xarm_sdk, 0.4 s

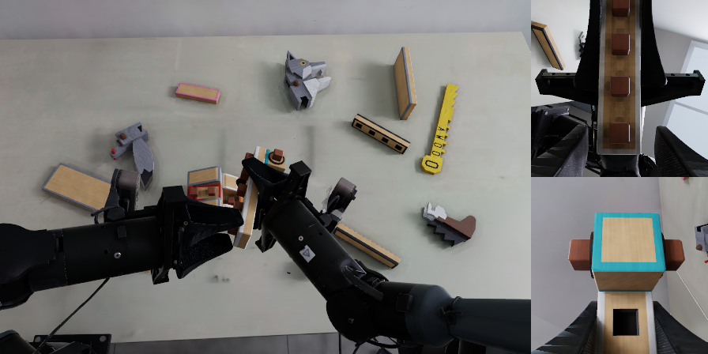R 241 5 235, 81 58 -11, -31 26 -92, 31. L 148 36 276, 26 -90 -34, 29 -26 92, 48. Camera 4 0 717, 44 -3 -90, -2 -100 2
right.set_servo_cartesian([240.5, 4.6, 234.7, -96.5, 22.8, -56.6])
right.set_gripper_position(265)
left.set_servo_cartesian([147.8, 35.9, 275.9, 110.2, 10.9, 20.0])
left.set_gripper_position(408)

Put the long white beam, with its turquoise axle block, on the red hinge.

right.set_servo_cartesian([240.7, 5.6, 237.6, -95.9, 23.0, -56.3])
right.set_gripper_position(0)
left.set_servo_cartesian([151.5, 24.9, 269.3, 110.2, 11.6, 20.6])
left.set_gripper_position(405)
